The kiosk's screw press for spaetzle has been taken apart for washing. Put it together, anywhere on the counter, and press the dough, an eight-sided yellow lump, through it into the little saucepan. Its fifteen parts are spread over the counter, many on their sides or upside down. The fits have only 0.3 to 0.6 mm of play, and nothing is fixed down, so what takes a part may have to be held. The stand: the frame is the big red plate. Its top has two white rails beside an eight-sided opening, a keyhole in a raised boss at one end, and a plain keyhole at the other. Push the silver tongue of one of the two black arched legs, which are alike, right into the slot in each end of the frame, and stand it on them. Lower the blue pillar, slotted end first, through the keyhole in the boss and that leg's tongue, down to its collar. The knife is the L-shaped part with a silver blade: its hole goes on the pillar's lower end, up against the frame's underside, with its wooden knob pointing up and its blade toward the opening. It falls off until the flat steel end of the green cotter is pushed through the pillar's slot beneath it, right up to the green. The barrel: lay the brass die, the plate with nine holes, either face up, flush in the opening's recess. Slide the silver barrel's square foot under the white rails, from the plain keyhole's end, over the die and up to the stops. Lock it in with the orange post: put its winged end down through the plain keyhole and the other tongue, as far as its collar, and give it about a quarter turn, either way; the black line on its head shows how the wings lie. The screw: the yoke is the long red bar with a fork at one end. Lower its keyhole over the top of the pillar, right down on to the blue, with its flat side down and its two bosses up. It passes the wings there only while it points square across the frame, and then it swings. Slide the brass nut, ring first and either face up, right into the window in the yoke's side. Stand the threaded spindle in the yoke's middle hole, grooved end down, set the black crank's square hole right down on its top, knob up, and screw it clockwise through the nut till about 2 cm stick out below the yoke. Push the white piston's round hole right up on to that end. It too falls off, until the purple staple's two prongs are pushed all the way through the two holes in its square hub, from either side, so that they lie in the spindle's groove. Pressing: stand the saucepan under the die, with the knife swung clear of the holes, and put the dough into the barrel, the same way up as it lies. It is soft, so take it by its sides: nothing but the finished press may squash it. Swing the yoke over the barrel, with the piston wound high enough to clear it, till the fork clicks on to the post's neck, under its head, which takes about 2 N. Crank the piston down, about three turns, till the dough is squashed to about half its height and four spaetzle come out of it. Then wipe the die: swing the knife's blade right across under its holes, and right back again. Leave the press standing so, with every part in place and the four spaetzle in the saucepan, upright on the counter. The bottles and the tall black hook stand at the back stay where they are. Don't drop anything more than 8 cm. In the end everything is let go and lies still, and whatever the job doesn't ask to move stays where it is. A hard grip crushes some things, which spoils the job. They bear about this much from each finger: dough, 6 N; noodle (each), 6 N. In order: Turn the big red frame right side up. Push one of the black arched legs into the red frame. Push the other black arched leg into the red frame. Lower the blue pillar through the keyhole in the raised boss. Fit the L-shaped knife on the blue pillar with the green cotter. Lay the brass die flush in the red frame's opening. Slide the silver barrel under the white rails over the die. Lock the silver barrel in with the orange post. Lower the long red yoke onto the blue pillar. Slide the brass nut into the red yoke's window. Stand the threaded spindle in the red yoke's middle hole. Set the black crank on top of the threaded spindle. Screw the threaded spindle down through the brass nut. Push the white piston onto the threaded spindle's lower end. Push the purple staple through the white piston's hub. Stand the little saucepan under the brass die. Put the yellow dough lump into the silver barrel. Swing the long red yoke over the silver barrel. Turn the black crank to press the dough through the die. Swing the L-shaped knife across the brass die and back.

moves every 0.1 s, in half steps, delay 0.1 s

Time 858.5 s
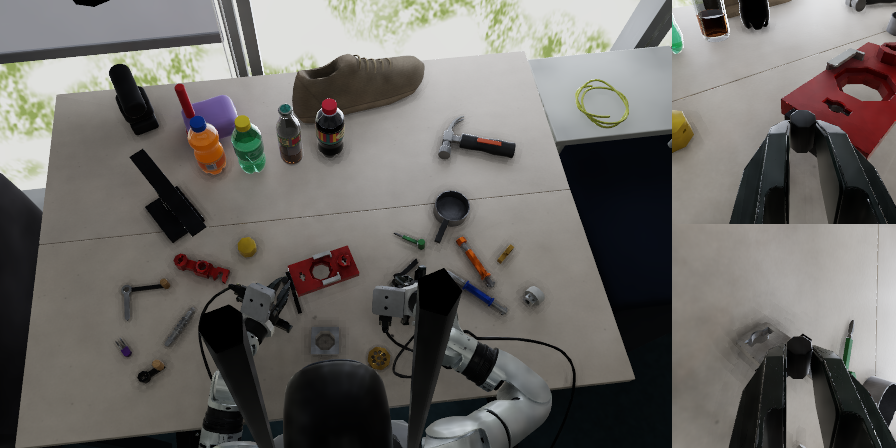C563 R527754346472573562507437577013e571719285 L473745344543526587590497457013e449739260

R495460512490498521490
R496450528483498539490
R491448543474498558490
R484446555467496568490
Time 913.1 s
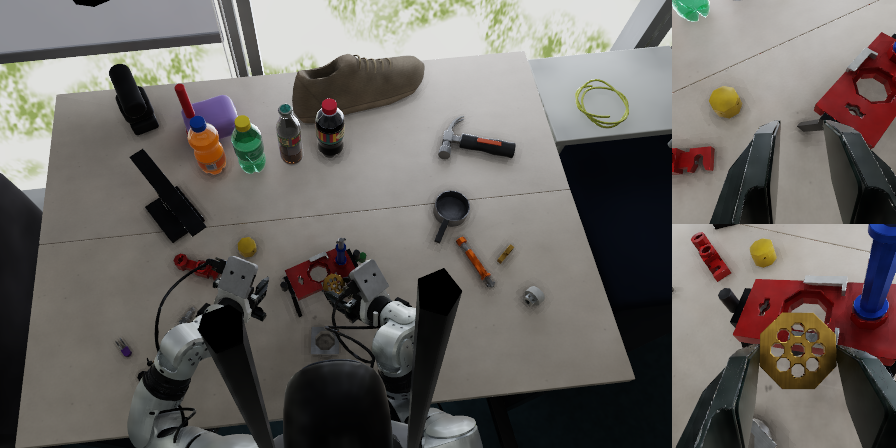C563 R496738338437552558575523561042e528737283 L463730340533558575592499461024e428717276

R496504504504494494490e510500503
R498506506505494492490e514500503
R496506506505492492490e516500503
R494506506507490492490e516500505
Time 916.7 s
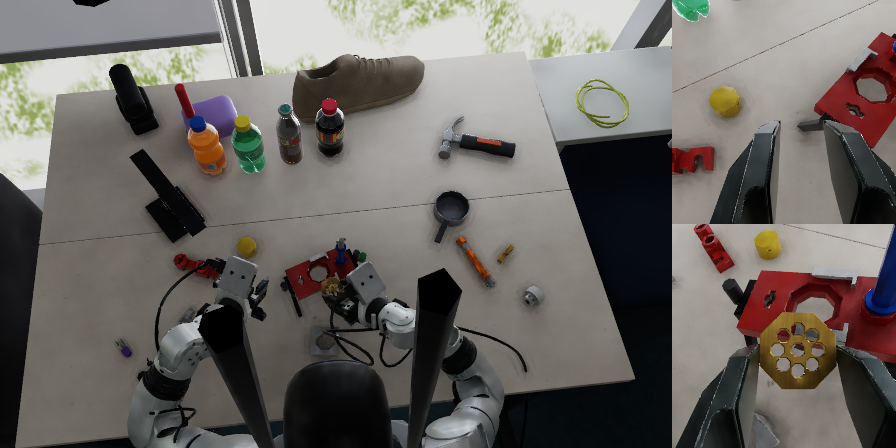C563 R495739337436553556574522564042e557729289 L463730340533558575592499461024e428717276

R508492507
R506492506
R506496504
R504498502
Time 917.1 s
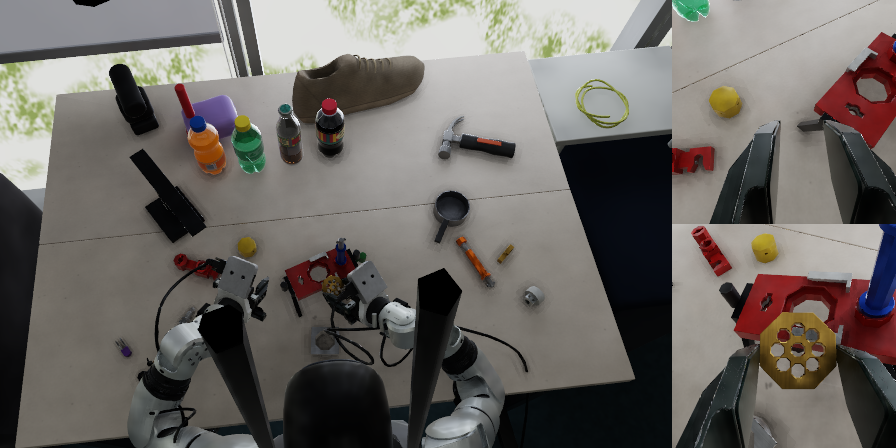C563 R496739338436552557574523563042e557729289 L463730340533558575592499461024e428717276

hold
hold
hold
R493500510493506489490
R484500521488514477490
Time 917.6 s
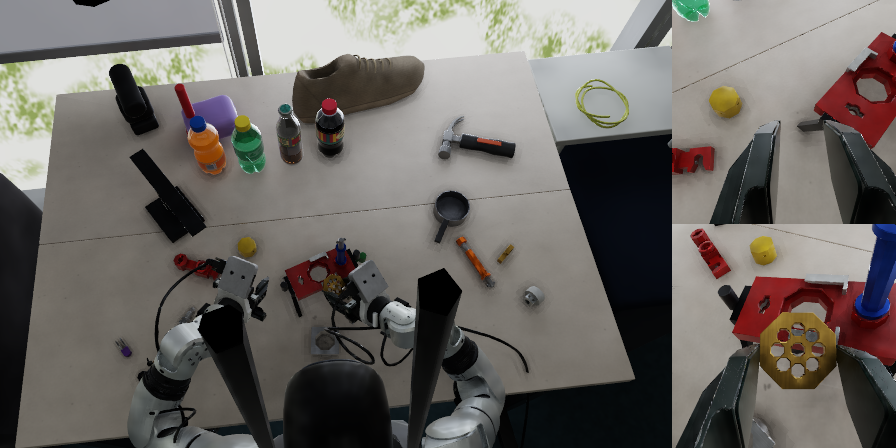C563 R496738339438553558576522561042e554728292 L463730340533558575592499461024e428717276

R469502534479522464490
R463514537471524454490
R469526536471524456490
R480536531475522458490
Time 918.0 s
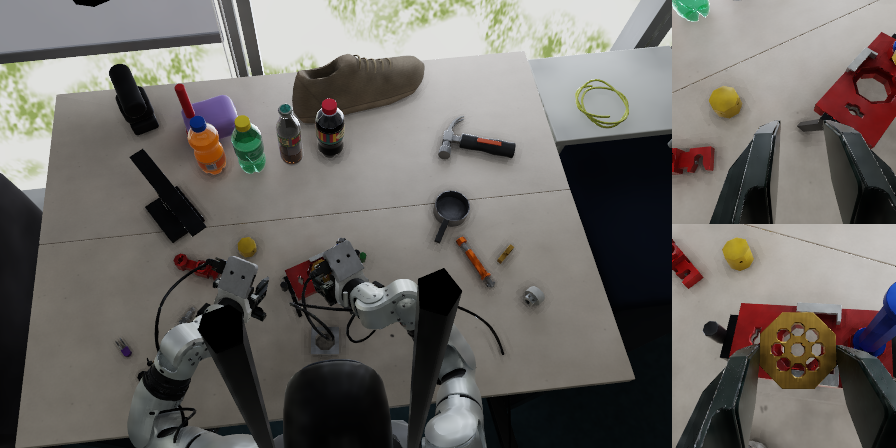C563 R489737347462573557588509547042e541721302 L463730340533558575592499461024e428717276

R491538519482518471490
R495532512490510479490e458494503
R502522504495506490490e476506496
R502506504500502494490
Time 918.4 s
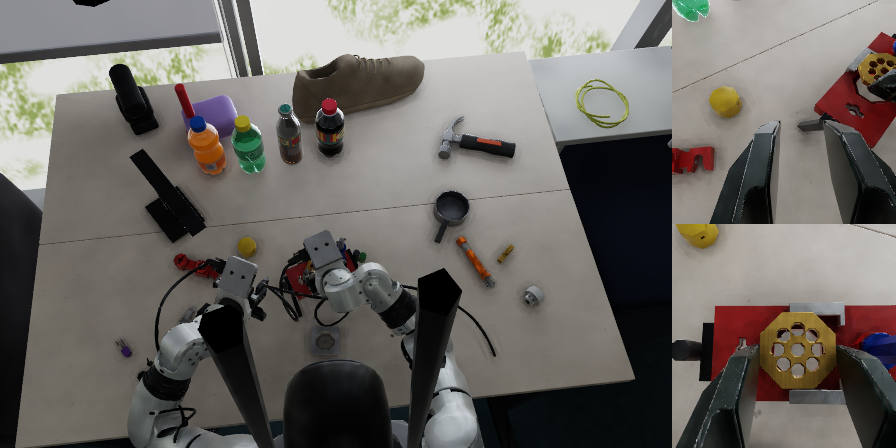C563 R487742347472580553591504542042e535718305 L463730340533558575592499461024e428717276

R508500507502502496490
R502498504
hold
hold
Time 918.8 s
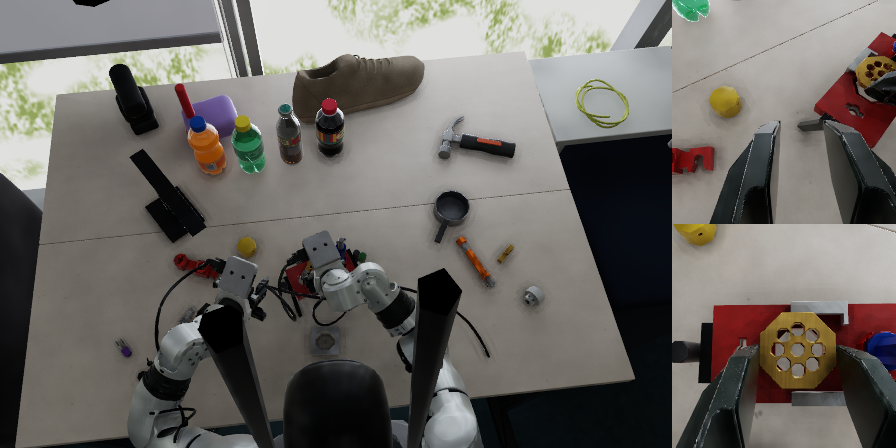C563 R488743348474580553592503540042e533718305 L463730340533558575592499461024e428717276

hold
hold
hold
hold
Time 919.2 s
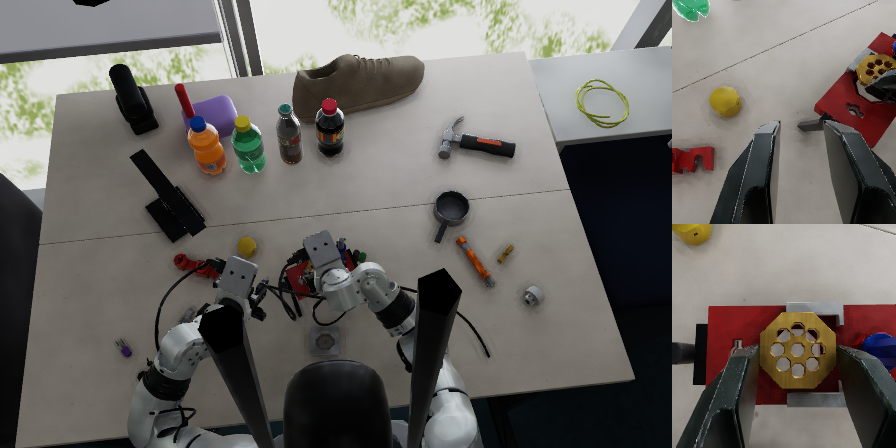C563 R489742349475580554592502540042e533718305 L463730340533558575592499461024e428717276

hold
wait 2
R500506498502498498490
R500512496502498496490
R500514496
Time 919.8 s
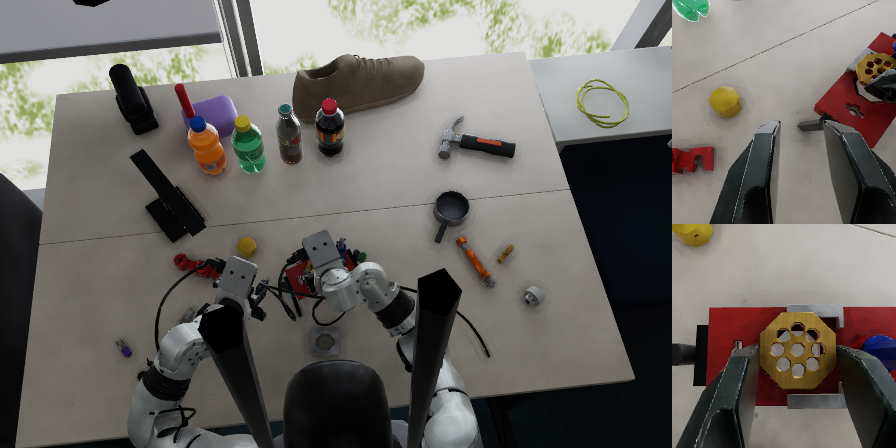C563 R488743348475580555591500541042e533718305 L463730340533558575592499461024e428717276

R502516496
R500516496
R500512498e492512493
R500508498e490508493
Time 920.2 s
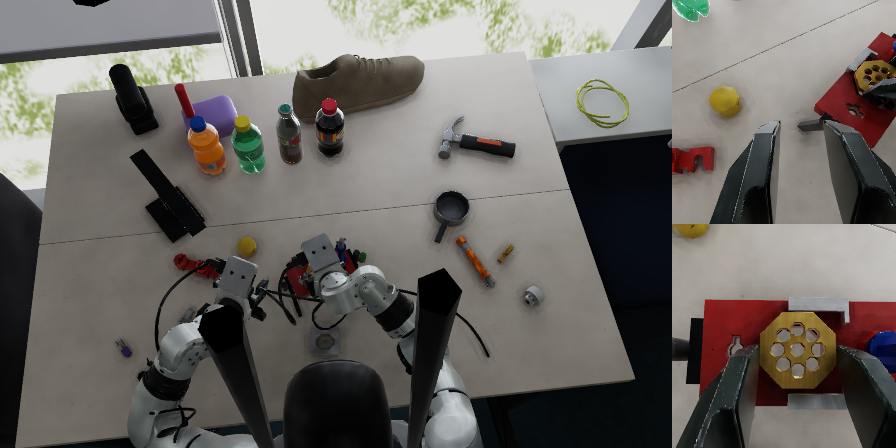C563 R488745348475580555591499542042e533720304 L463730340533558575592499461024e428717276

hold
R506502502
R504502500
R502502500
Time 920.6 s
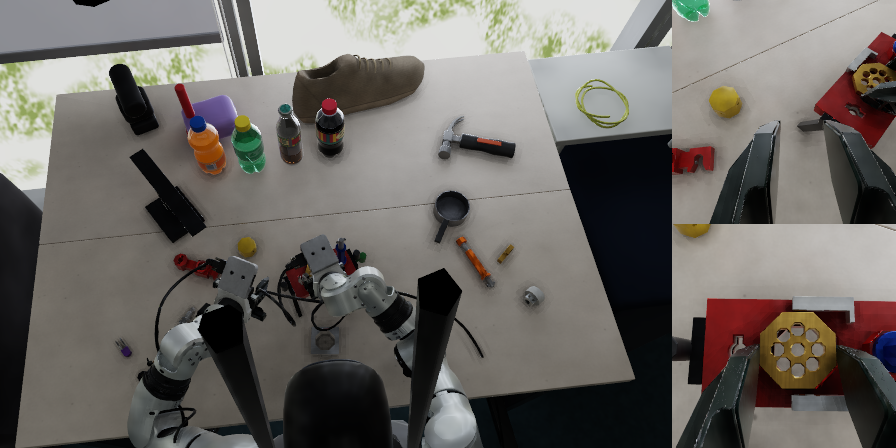C563 R488745348475580555591500542042e533720303 L463730340533558575592499461024e428717276

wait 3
R504502500
R506504500500502498490
R504502500
hold
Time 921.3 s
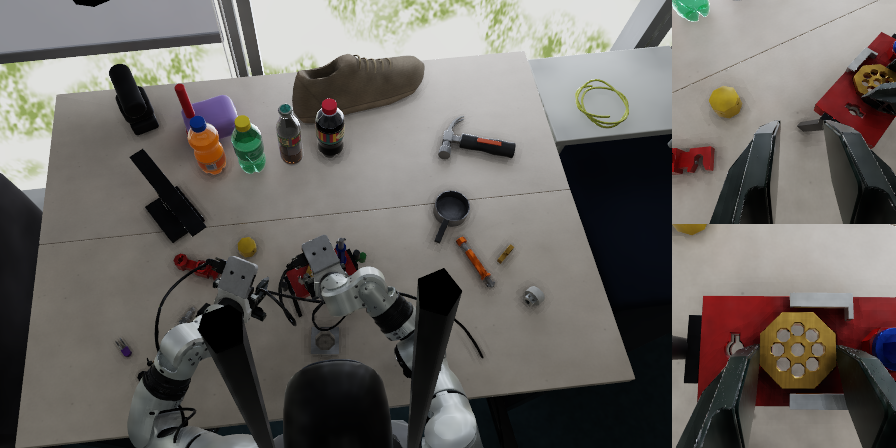C563 R489746348476580555591500541042e533721303 L463730340533558575592499461024e428717276

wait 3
R498500500
hold
R498502500
R498504500
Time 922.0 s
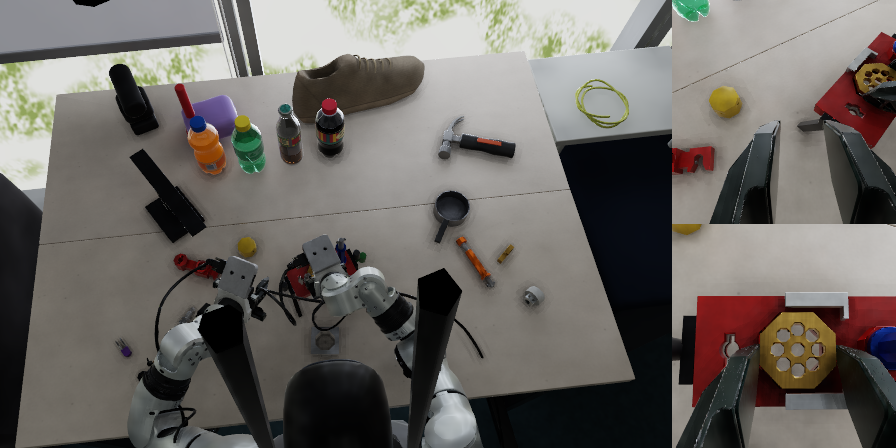C563 R489746348477580555591499540042e533721303 L463730340533558575592499461024e428717276

hold
hold
hold
hold
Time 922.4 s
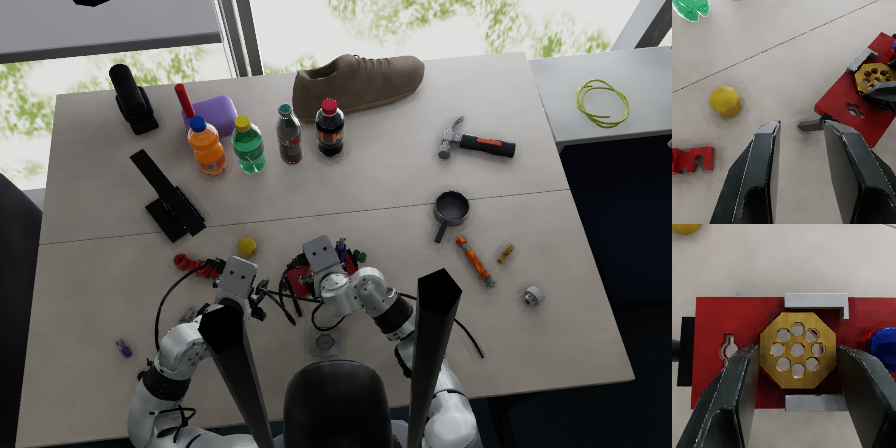C563 R489746348477580555591499540042e533721303 L463730340533558575592499461024e428717276

R498500498
R498496496
R498496498
R498498498
R498502498
R498502498
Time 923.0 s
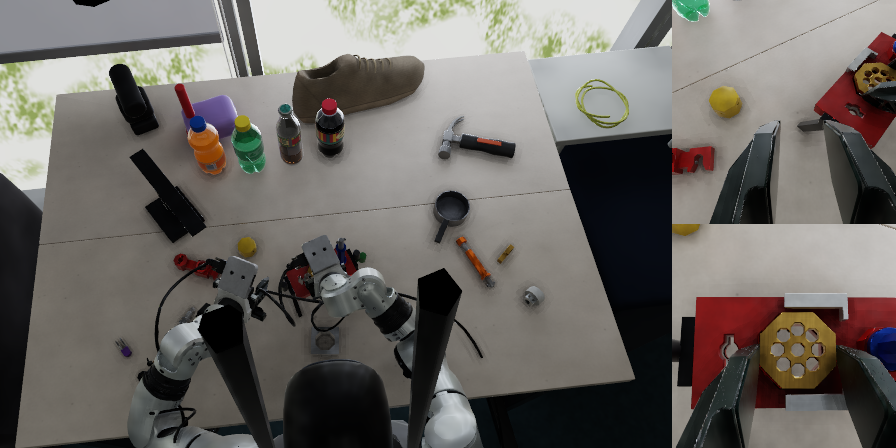C563 R489746348477580556592498540042e533721303 L463730340533558575592499461024e428717276

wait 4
R498502500500498500514
R500502500500498500506
hold
hold
hold
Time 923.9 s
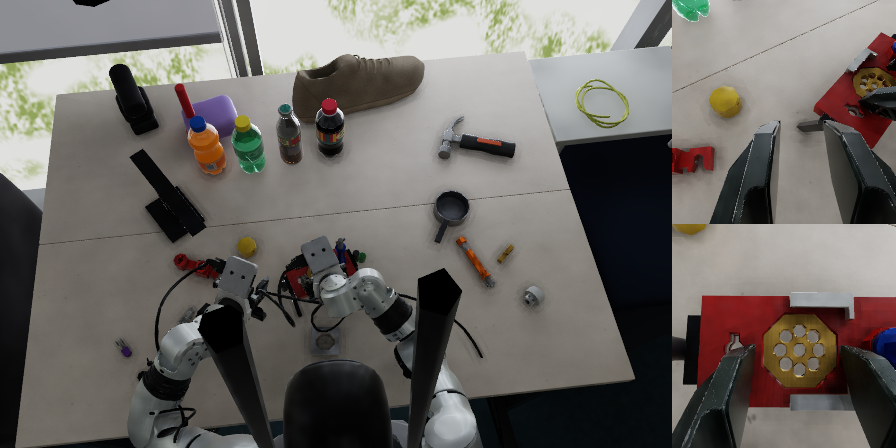C563 R488746348476580555591499541048e533721303 L463730340533558575592499461024e428717276

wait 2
R502488500
R502474500
R500462500
R494456500500500502500
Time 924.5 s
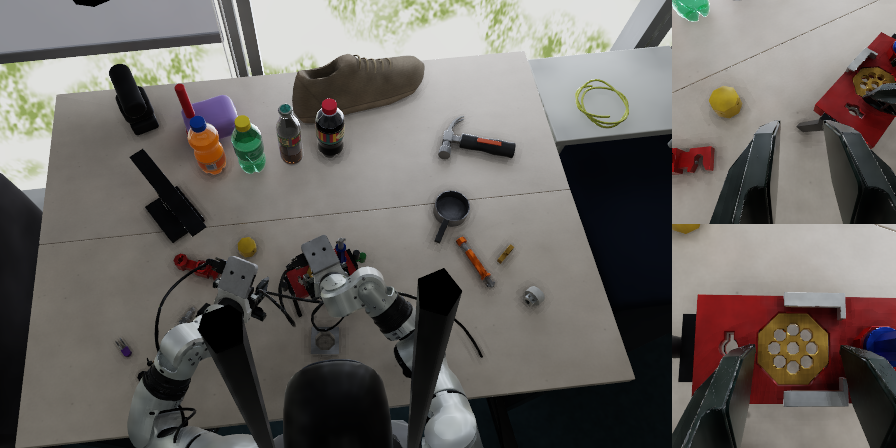C563 R489743348478580556591497541048e532720304 L463730340533558575592499461024e428717276

R494464500
R494472498
R494482498
R494486498
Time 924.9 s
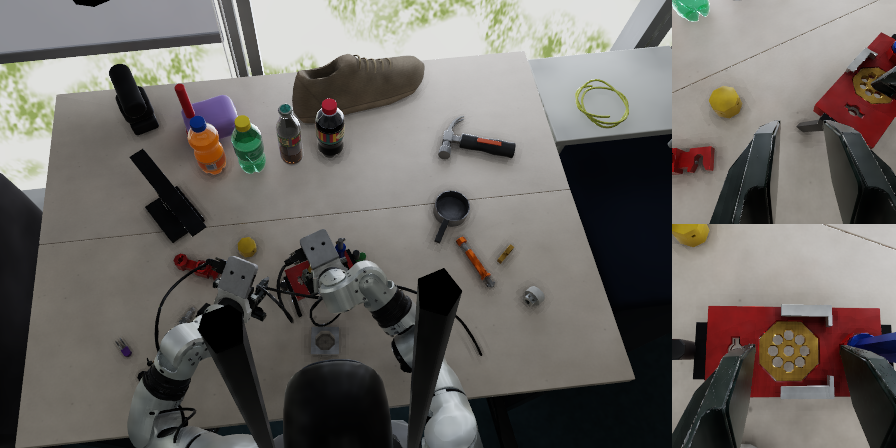C563 R489739348478580556591496541048e531717305 L463730340533558575592499461024e428717276

R494490500
R494492500
R494492500
R494492500
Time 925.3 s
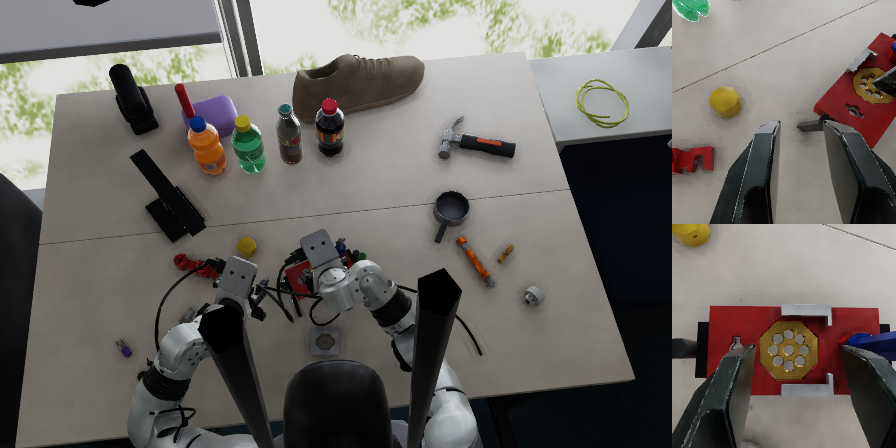C563 R489739348478580556591496541048e531717305 L463730340533558575592499461024e428717276

R496492500
R498496500
hold
hold
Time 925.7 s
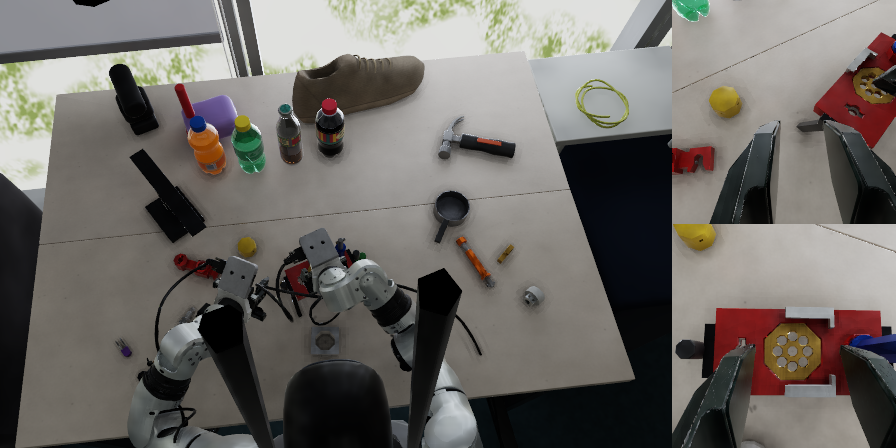C563 R489738348477580556591498541048e532717305 L463730340533558575592499461024e428717276

hold
R505502492504486506500
R509504483507472511500
R521508461511452515509
R528508448515442517509e588528474
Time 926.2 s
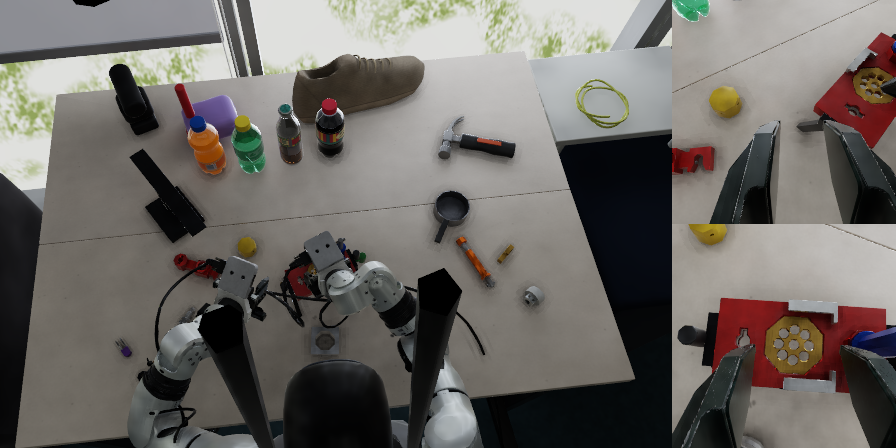C563 R490739345464577553585503553050e538720303 L463730340533558575592499461024e428717276

R537510435517434519514e601532459
R534510422519428519510
R534516416518424521514
R540516423522424522510
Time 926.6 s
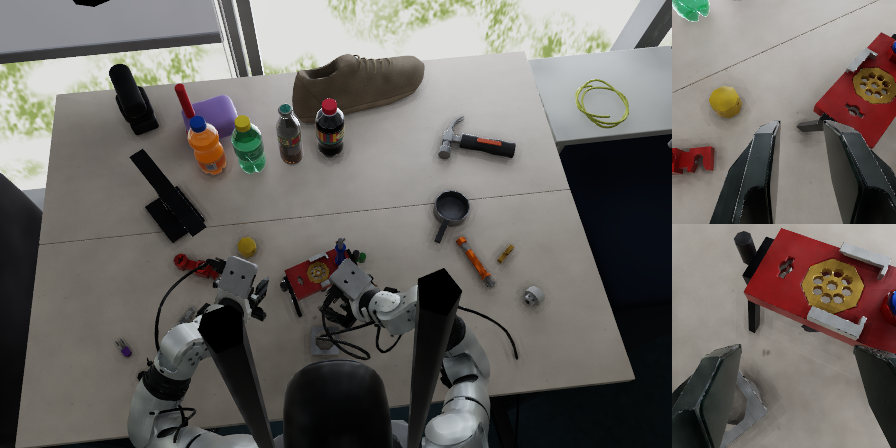C563 R498742332437568538557508582068e556723295 L463730340533558575592499461024e428717276

R516522421522420526508
R502524424520424526500
R492530445517440519500
R489538465513456513500
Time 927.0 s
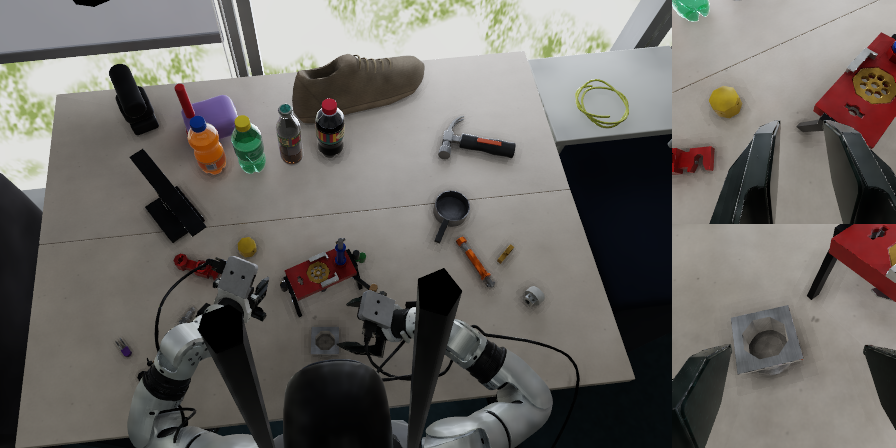C563 R499746319416553511516505599075e571720284 L463730340533558575592499461024e428717276

R485536483508474507500
R489534489504484502500
R498524496502494498500
R502514498
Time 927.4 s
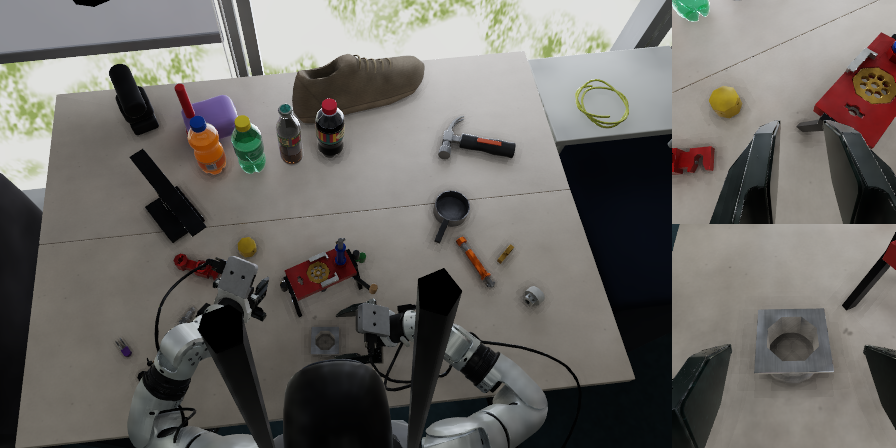C563 R496751317413549502503502600075e569722283 L463730340533558575592499461024e428717276

R504508498
R504506498
R504506498
R504504498
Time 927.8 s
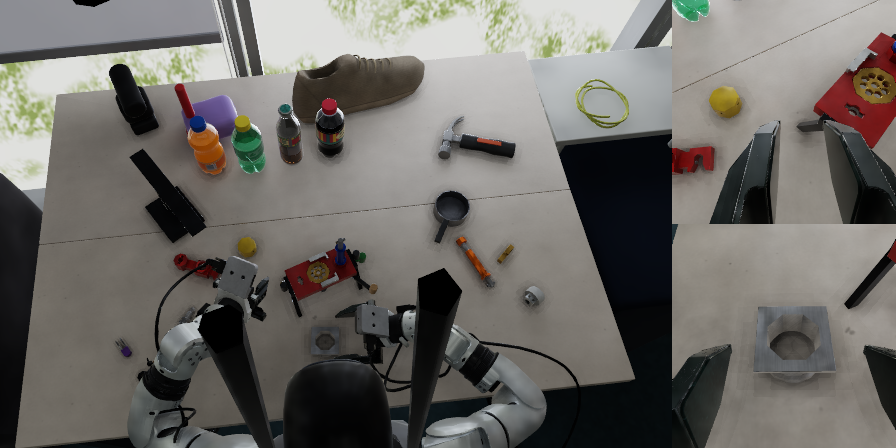C563 R496751317413550502503501600075e569723283 L463730340533558575592499461024e428717276

R504504498
R504504500
R504502500
hold
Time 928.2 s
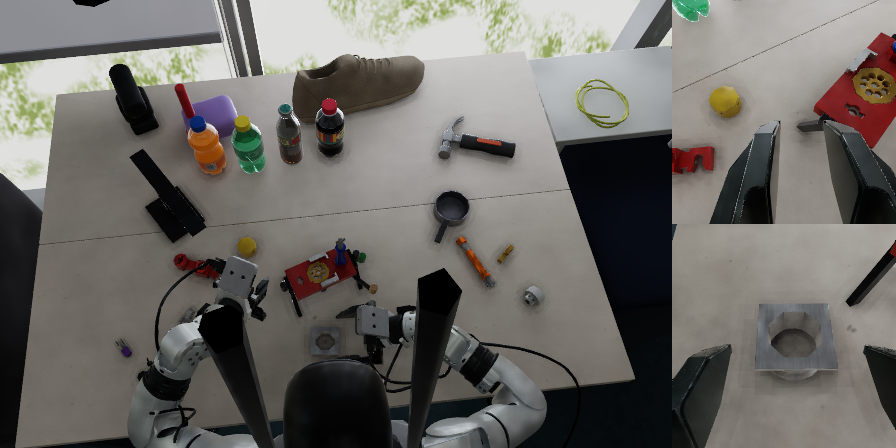C563 R496752316413550502503501600075e569723283 L463730340533558575592499461024e428717276

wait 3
R492508501
R484516501
R478522500
R478522500
R482516501
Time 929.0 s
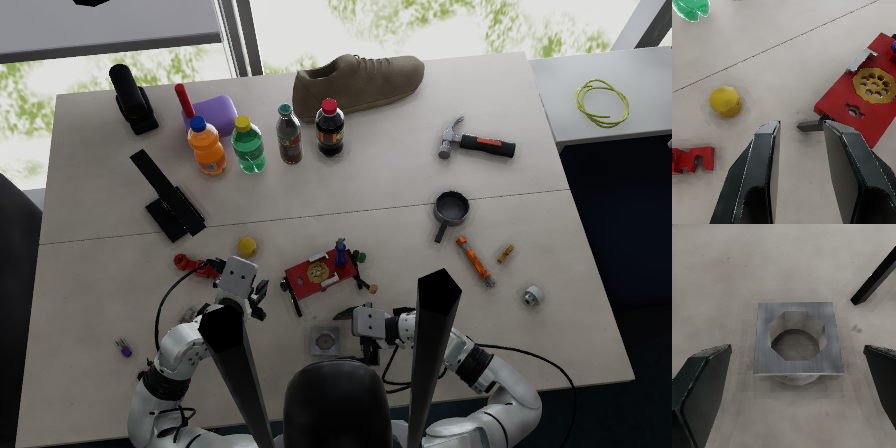C563 R494755316413550502503502600075e567724283 L463730340533558575592499461024e428717276

R484514501
R484510501
R480508501
R484506499
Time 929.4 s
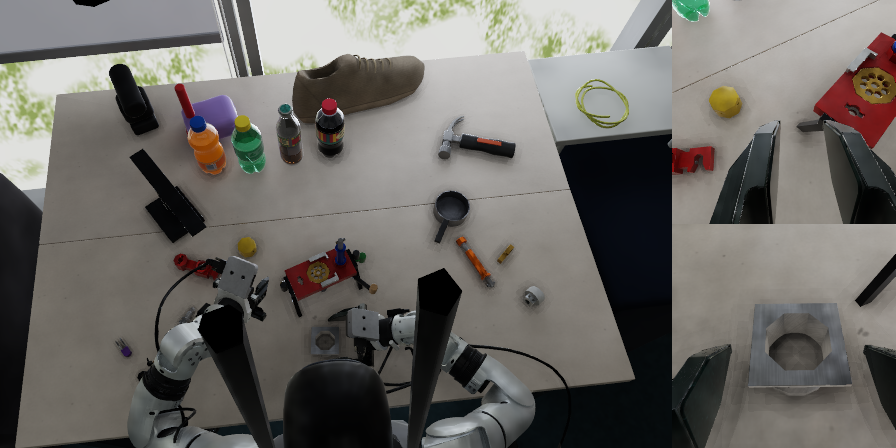C563 R492756316413550502503502600075e566726284 L463730340533558575592499461024e428717276

R486506499
R488508499
R488506499502498500460
R492504499502498500460
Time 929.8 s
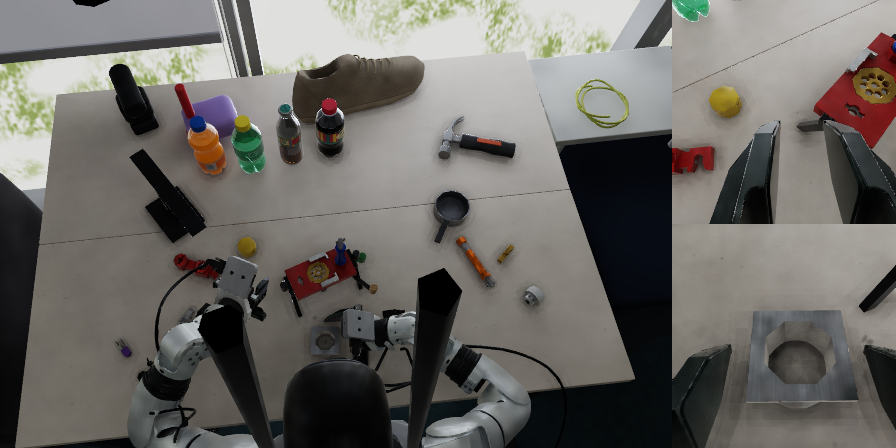C563 R490758316414550502503502600063e565727284 L463730340533558575592499461024e428717276

R494500500502498500460
R494498500502498500460
R494498500500498500460
R494498500500498502460
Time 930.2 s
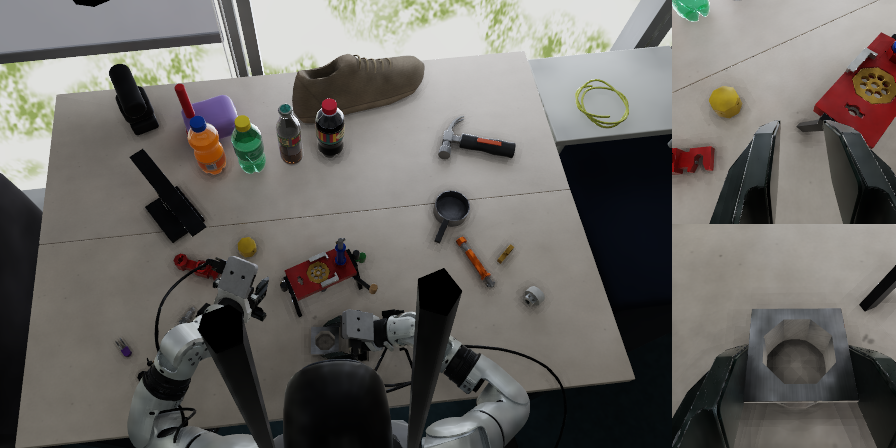C563 R490758317414550502503501600053e564727285 L463730340533558575592499461024e428717276

hold
hold
hold
hold
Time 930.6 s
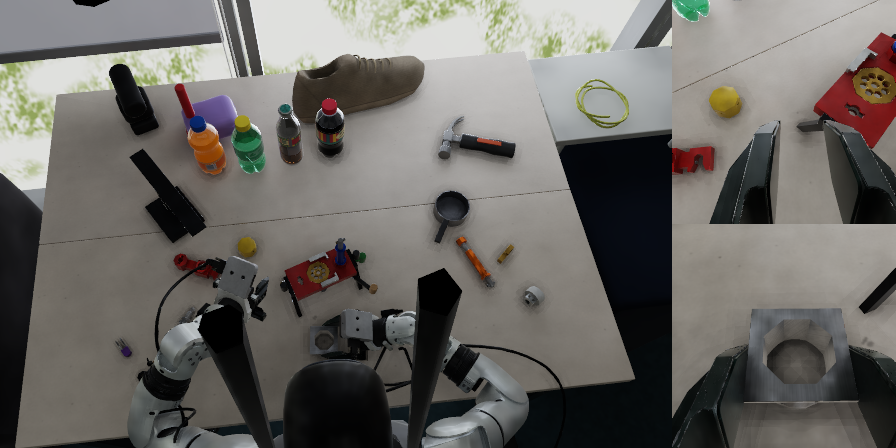C563 R490758317413550502503501600053e564726285 L464731340534558574592497460024e427718274

R500484500506498500490 L504498494499508480500
R500470500510496499490 L509498487499516462500
R502452504534486501490 L512492479500520440517
R503444510556478504490 L518482475503524426517
R503444514578474508490 L524476470504528418522
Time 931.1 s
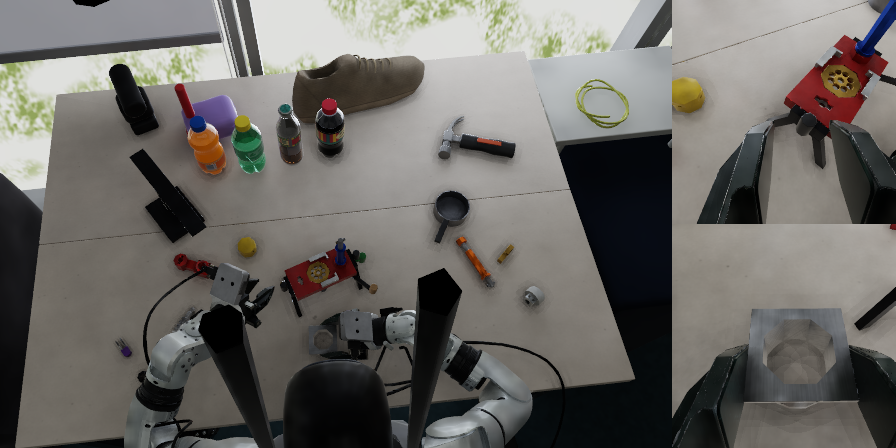C563 R490752317413549503496485599053e566725285 L466733335558547567582468452039e427721268

R503446512585472510490 L527474466504528416514
R503452512592474509490 L527476464502528418520
R505458512594478507490 L529480460502530418514
R505464514592478503490 L535480462500530418513
